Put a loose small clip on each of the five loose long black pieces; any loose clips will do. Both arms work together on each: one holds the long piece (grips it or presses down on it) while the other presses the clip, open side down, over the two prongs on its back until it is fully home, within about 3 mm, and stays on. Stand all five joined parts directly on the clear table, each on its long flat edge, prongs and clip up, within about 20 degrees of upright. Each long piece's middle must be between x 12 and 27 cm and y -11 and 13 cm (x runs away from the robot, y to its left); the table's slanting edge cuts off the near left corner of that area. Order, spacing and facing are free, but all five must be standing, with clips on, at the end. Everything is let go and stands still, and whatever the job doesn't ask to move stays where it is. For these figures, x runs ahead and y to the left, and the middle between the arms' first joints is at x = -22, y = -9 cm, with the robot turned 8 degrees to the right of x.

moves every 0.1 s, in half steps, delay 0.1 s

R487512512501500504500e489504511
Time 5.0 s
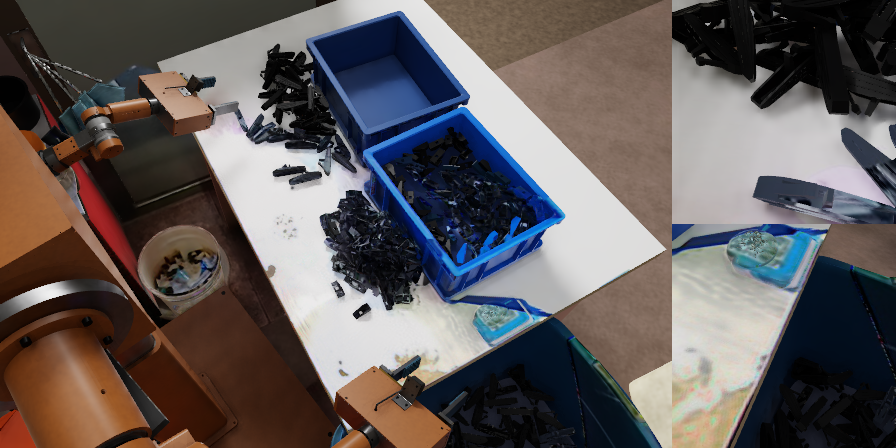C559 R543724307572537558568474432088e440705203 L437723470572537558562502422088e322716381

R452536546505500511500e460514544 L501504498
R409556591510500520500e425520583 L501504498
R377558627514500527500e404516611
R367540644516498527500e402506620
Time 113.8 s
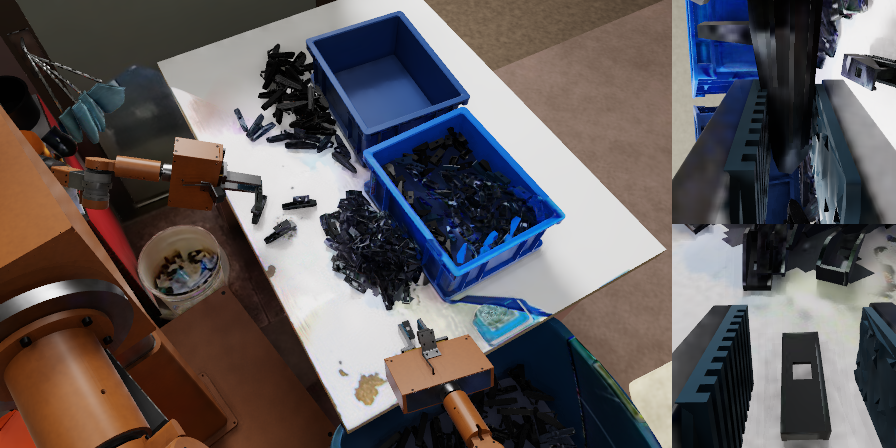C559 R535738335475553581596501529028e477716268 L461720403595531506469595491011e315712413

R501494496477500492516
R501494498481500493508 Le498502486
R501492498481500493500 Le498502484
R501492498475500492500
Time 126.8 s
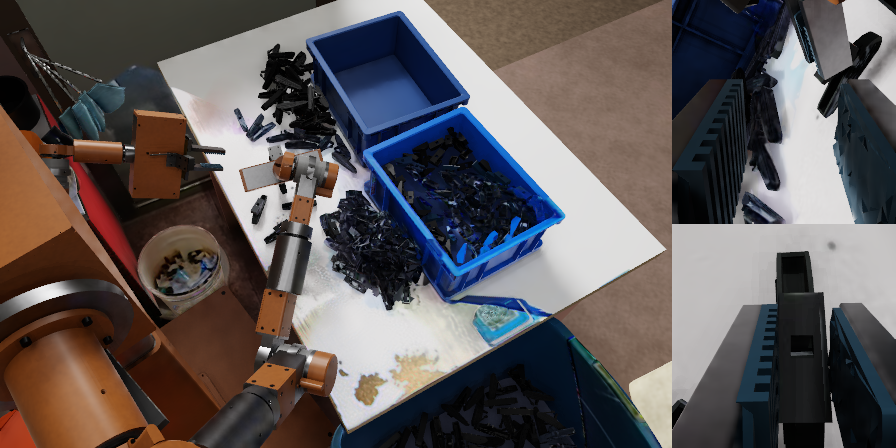C559 R469735421486582556596497529013e478701306 L443713414586543527481577438030e307710405

R504518499 L500500500500500500540
R502512499 L500500500500500500540
R500510500501500502500 L500500500500500500529e495500481
R501508502 L500500500500500500517e496502476
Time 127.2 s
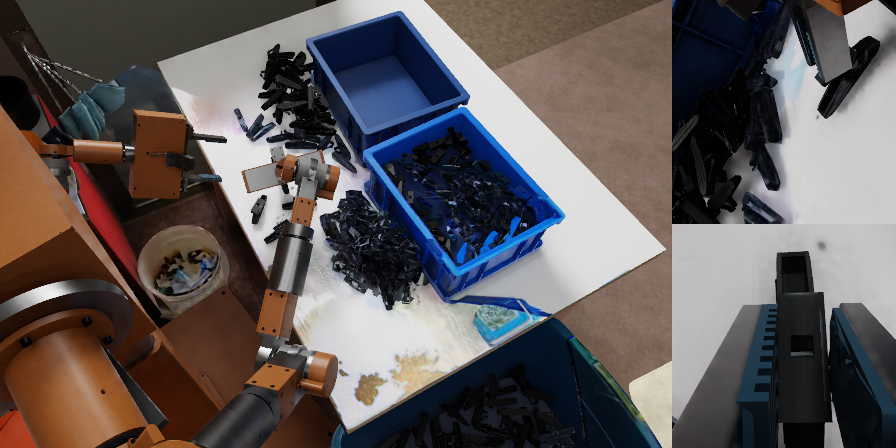C559 R470737422486582556596496529013e478701306 L443712414586543527481577439078e307710405

R500504500500500500515
R500500500500500500515
R502500499500500500509
hold
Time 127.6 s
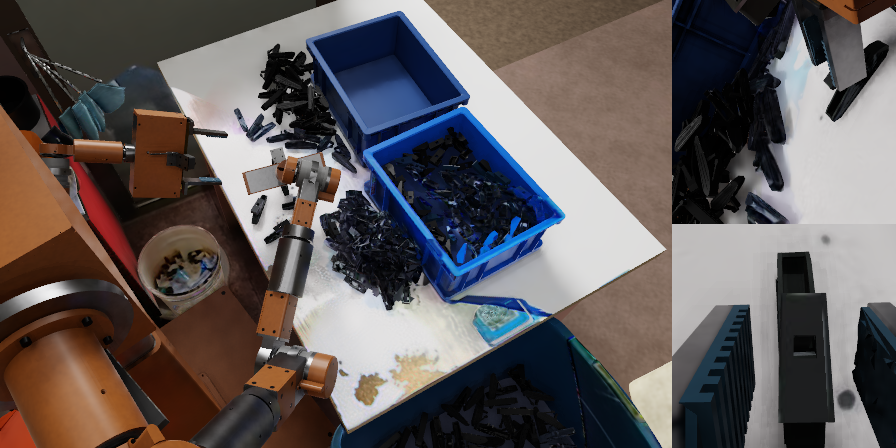C559 R470738422485582556596497529027e478701305 L443712414586542527481577439088e307710403

R502488499
R504478499
R504478499
R502480499500500500519 Le495500483
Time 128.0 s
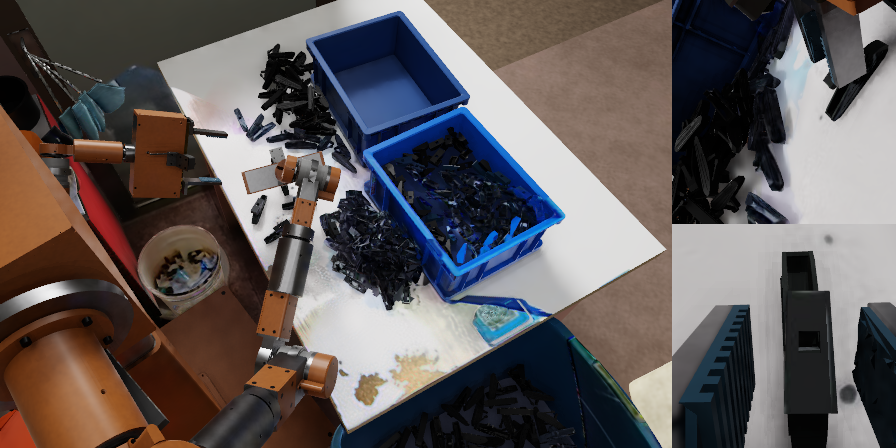C559 R470737421485582556595497530027e478701306 L443712414586542527481577439088e307711403

R501480498500500500519 Le497500480
R499480498500500500511
R500482500
R502486499
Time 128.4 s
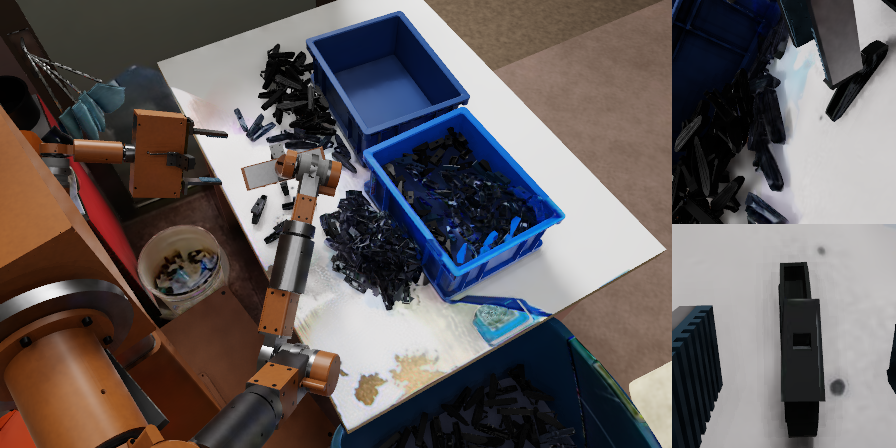C559 R470732421485582555595497530046e479700306 L443712414586542527481577439088e307711401

R501486498
R501490498
R500490500
R500490500
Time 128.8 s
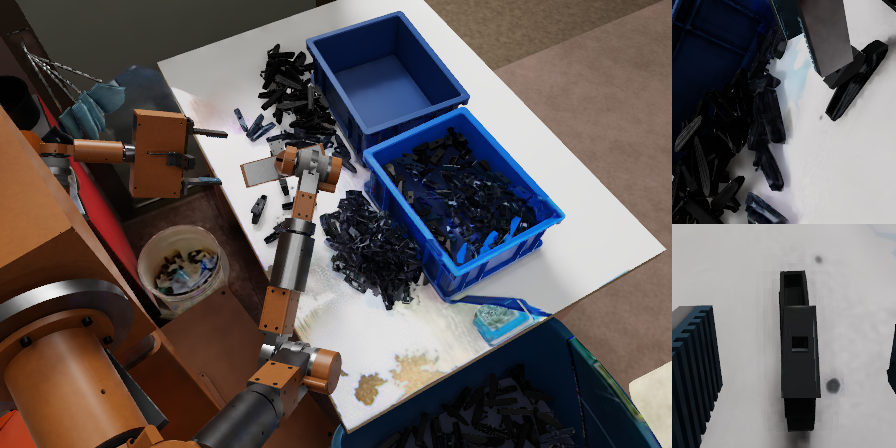C559 R470730420485582555595497530046e479700307 L443712414586543527481577439088e307711400

R500490500 Le496500486
R500490500 Le496500486
R500490500
R500490500
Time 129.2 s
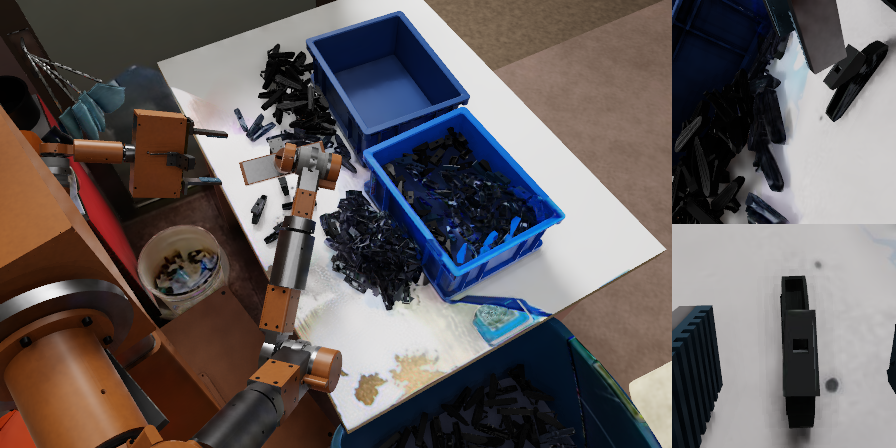C559 R470728420485582556595497530046e480699307 L443712414586542527481577439088e307711399

R499490498
R499490498
R502490499
R502490499
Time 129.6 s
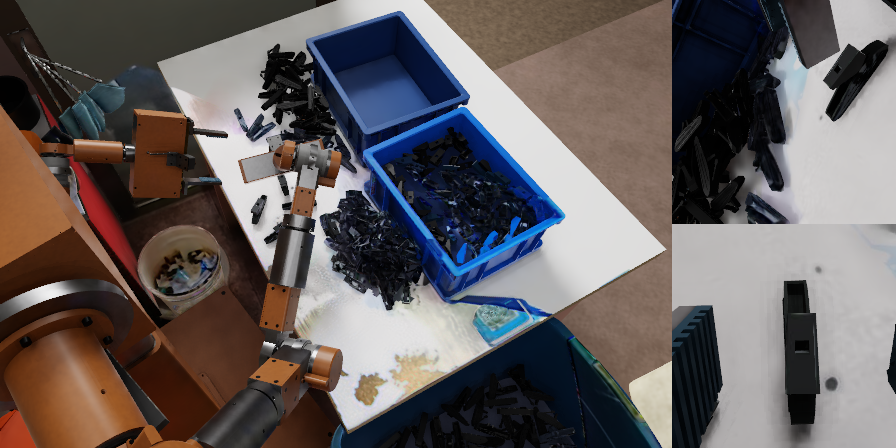C559 R470726420485582555595497530046e480699308 L443712414586543527481577439088e307711399

R500490500
R500492500
hold
hold
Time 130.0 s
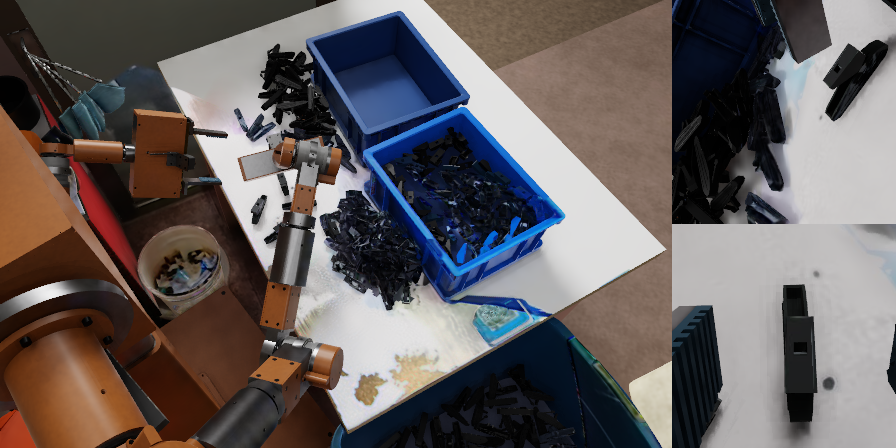C559 R470725420485582556595497530046e480699308 L443712414586543527481577439088e307711399

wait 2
R508504490504500505500e502512483
R529516461511500516500e506538445
R563530421519502524500e508566392
R599536376525506524500e503580344
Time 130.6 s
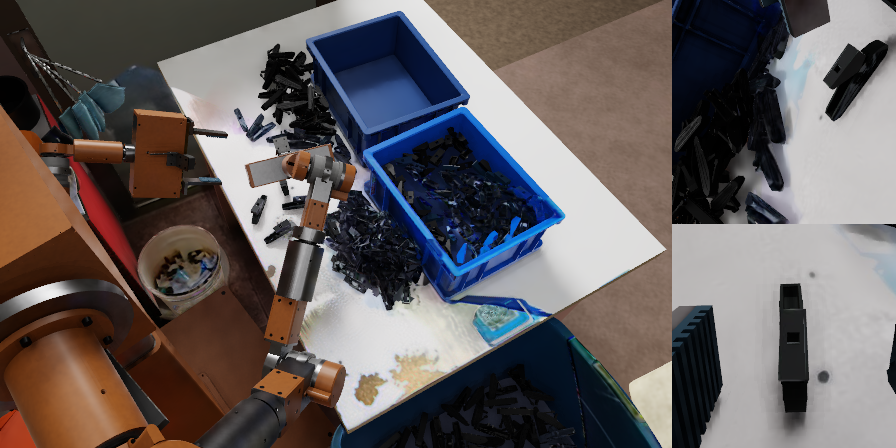C559 R474724415479576561595502531046e481703299 L443712414586543527481577439088e307711399

R622532338531510516500e496576310
R630524314530514504500e488560294
R617510311525514493500e482536304
R588498342517510487500e482514341
